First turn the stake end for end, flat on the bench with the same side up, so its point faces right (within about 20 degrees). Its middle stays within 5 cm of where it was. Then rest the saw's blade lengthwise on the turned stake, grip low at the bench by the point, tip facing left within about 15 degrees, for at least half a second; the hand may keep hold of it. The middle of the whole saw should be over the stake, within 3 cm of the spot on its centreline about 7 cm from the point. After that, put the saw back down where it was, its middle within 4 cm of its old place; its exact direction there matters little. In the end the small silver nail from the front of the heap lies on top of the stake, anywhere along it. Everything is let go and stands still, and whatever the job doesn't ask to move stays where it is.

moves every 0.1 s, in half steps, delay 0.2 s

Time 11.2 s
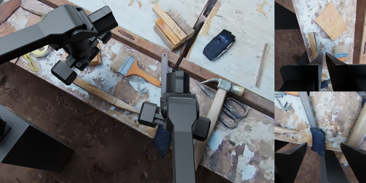C574 R523744296499600502597501475075 L463728340499600499562502578009

R496528501
R500512500
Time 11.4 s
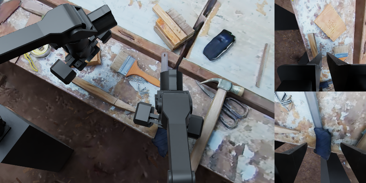C574 R521751296498600498597502477075 L462728341499600499563501578011

R500504500
hold
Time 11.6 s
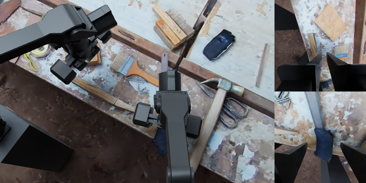C574 R521752297498600498597502477075 L462728341499600499563501578011

hold
hold
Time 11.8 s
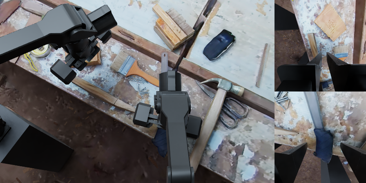C574 R521752296498600498597502477075 L462728340499600499563501578011

R499510496
R496518493503502500500
R496528493
R495534494
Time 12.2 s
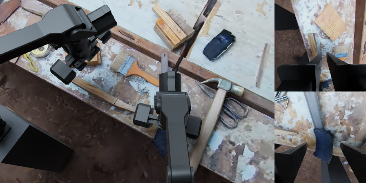C574 R520754296498600498597502476075 L462728340499600499563501578011

R497528497
R499522499
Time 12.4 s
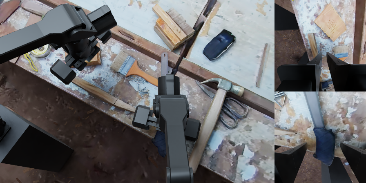C574 R520757295498600499597502476075 L462728340499600499563501578011

R500510500500500500460
R500504500500500500460
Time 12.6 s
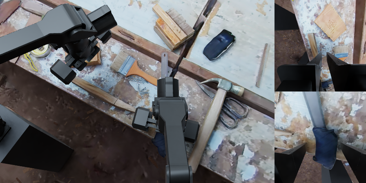C574 R520759295498600499597502476075 L462728340499600499563501578011

R499500499500500500460
R499498499500500500460
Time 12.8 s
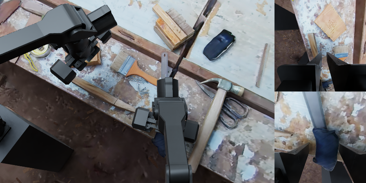C574 R520760295497600499597502476045 L462728340499600499563501578011

R500498500500500500460
R500498500500500500460
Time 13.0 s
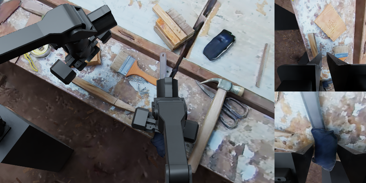C574 R519760295497600499597502476043 L462728340499600499563501578011

R500500500500500500460
hold
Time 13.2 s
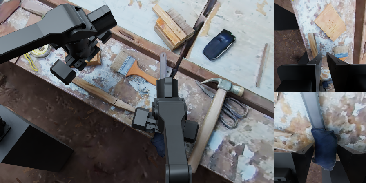C574 R519760295497600499597502476043 L462728340499600499563501578011

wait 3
R500486500
R501472499
R500456500500494500490
R499450499500488500490
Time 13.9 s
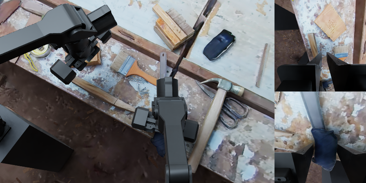C574 R519758295497600499597502476043 L462728340499600499563501578011

R493462504501472499490
R490480507501458499490
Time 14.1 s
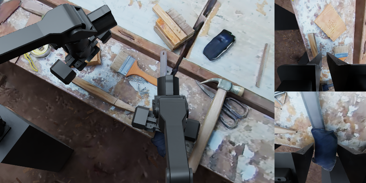C574 R520752295497600498598502479043 L462728340499600499563501578011

R483494511500444497490
R478496512500434497490
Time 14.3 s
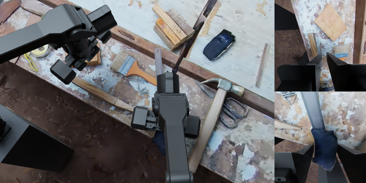C574 R519750296498600498600502493043 L462728340499600499563501578011

R476498512500430497490
R477500514500430497490
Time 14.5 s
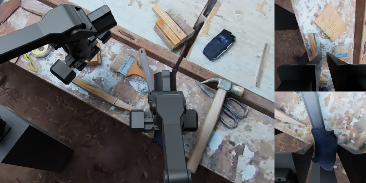C574 R518750297498600498600502509043 L462728340499600499563501578011

R477500514500432497490
R478500512500434497490
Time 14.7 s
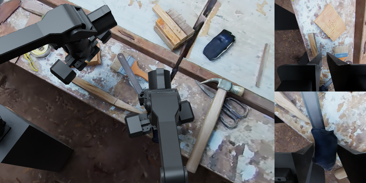C574 R515750299499600497592502538043 L462728340499600499563501578011

R483504511500444497490
R486506511500454497490
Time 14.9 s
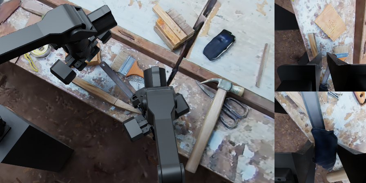C574 R513750301500600497581502559043 L462728340499600499563501578011

R488516508500470497490
R493526504500482500490
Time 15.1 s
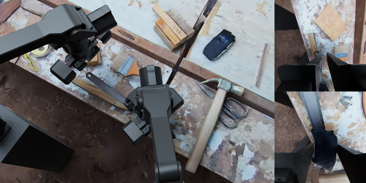C574 R511751302500600496570502571043 L462728340499600499563501578011

R497522503500492500490
R499514501
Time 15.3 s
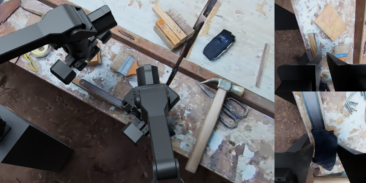C574 R511753302501600497565502576043 L462728340499600499563501578011

R500506500
hold
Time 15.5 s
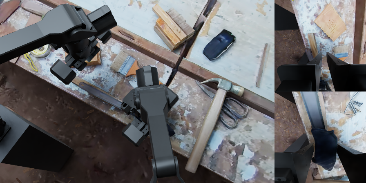C574 R511754302501600497564502577043 L462728340499600499563501578011

hold
hold
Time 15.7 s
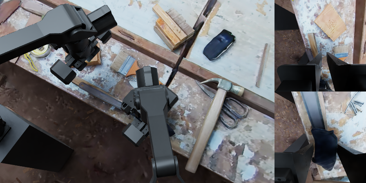C574 R511755302501600497564502577043 L462728340499600499563501578011

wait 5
R499502501
R501506501
R501508499
R501510501
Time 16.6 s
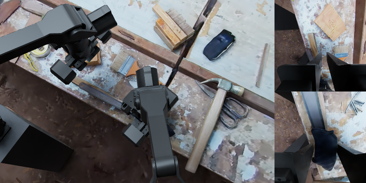C574 R511755302501600497564502577043 L462728340499600499563501578011

R500510500
R500508500
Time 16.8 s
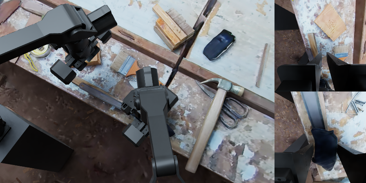C574 R511756302501600497564502577043 L462728340499600499563501578011

R501506501
R499508501
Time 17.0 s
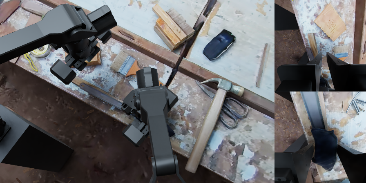C574 R511757302501600497564502577043 L462728340499600499563501578011

R500506503
R500502500
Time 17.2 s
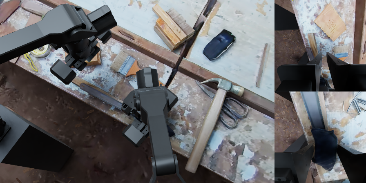C574 R511758302501600497564502577043 L462728340499600499563501578011

hold
hold
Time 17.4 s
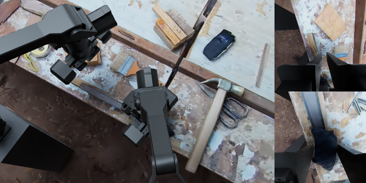C574 R511758303501600497564502577043 L462728340499600499563501578011

hold
hold
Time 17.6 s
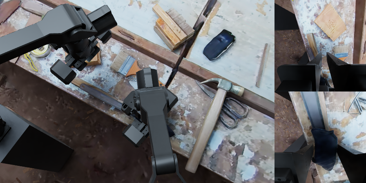C574 R511758302501600497564502577043 L462728340499600499563501578011

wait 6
R499488499
R500476500
R501462499500504500490
R503456497500508500490
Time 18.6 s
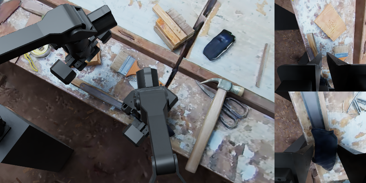C574 R511756303501600497564502577043 L462728340499600499563501578011

R507468496501524501490
R513484493501538501490
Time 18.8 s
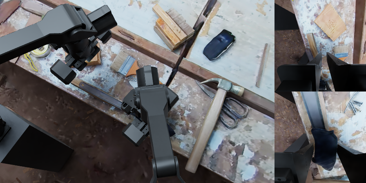C574 R511753302501600496565502576043 L462728340499600499563501578011

R519498491500556503490
R520498489500568503490
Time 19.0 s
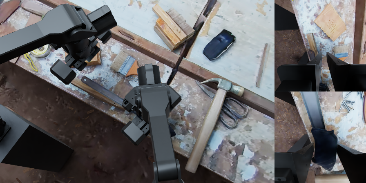C574 R512750301501600497574502567043 L462728340499600499563501578011

R523500489500574503490
R522500488500572503490
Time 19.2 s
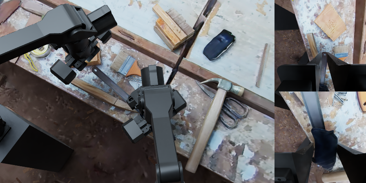C574 R514750300500600497584502554043 L462728340499600499563501578011

R522502488500572503490
R522500488500570503490
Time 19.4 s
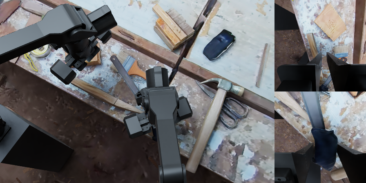C574 R516750298499600497597502525043 L462728340499600499563501578011

R516500491500558503490
R514502492501548501490
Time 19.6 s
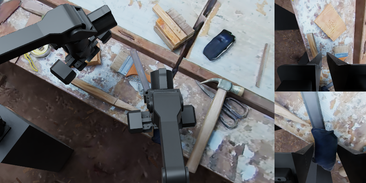C574 R517750297498600498600502506043 L462728340499600499563501578011

R510518496501528501490
R504532499501516501490
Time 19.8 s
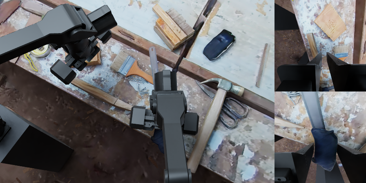C574 R519750296498600498599502486043 L462728340499600499563501578011

R500540500
R500540500
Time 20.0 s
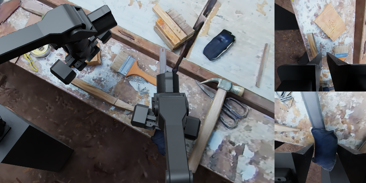C574 R520753296498600499597502477043 L462728340499600499563501578011

R500530500
R501518501
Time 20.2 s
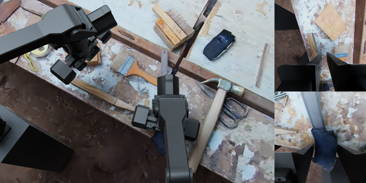C574 R520756296498600499597502475043 L462728340499600499563501578011

R499508501
hold
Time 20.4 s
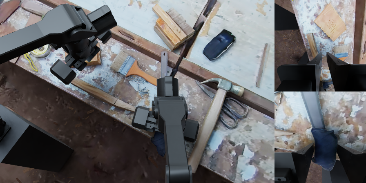C574 R520759296498600499597502475043 L462728340499600499563501578011

hold
hold
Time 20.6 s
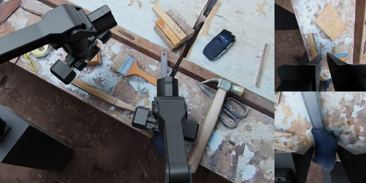C574 R520759296498600499597502475043 L462728340499600499563501578011

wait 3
R500500500500500500526
R500498500500500500526
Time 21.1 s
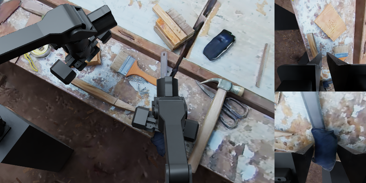C574 R520759296497600499597502475043 L462728340499600499563501578011

R500500500500500500525
R499500499500500500506
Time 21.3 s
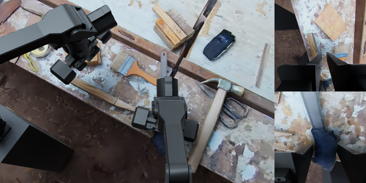C574 R519759296497600499597502475053 L462728340499600499563501578011

hold
hold
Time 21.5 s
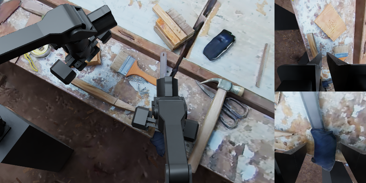C574 R519759296497600499597502476068 L462728340499600499563501578011

hold
hold
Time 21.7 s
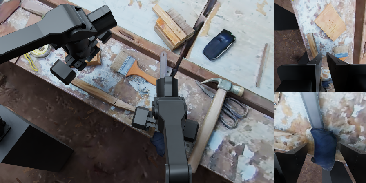C574 R519759296497600499597502476068 L462728340499600499563501578011

R501484501 L511500495
R501472499 L520500492500498500500
R513440490 L544506480499496501500
R525416477 L562512472
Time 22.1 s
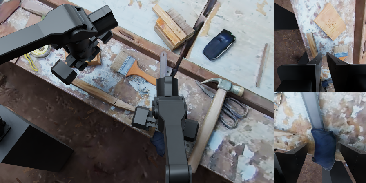C574 R519758296497600500597502476068 L464728340499600499563501578011

R548404460 L577532463499496501500
R562404447 L583546460500496500500
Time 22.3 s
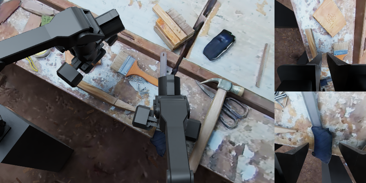C574 R522749294497600500597502475068 L470729337499600499561502579011

R571420441 L587560459500494500500
R567434442 L587564459499494501500
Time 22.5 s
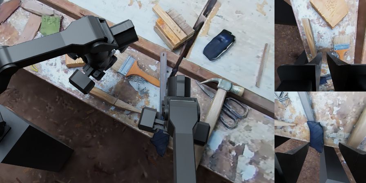C574 R526741290497600499597503475068 L476732334498600499561502579011

R549462459 L577566465
R535482473 L565568469499496501500
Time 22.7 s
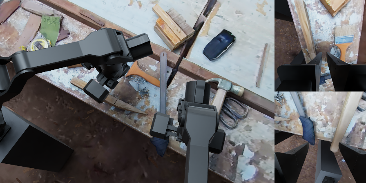C574 R535732283497600499597503475068 L487740328498600498559503581011

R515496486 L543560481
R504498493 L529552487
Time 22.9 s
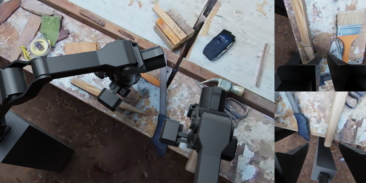C574 R538730280497600500597503475068 L493747325497600498558503581011

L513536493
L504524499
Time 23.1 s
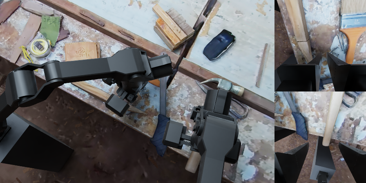C574 R539730280497600500597503475068 L496751324497600498557503582011

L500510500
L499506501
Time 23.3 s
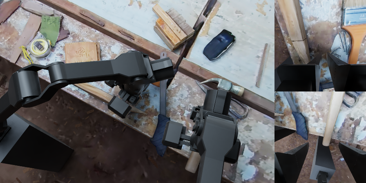C574 R539730279497600500597503476068 L497755323497600498557503582011

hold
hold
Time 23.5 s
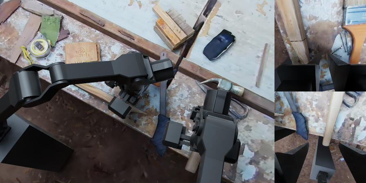C574 R539730279497600500597503476068 L497755324497600498557503582011

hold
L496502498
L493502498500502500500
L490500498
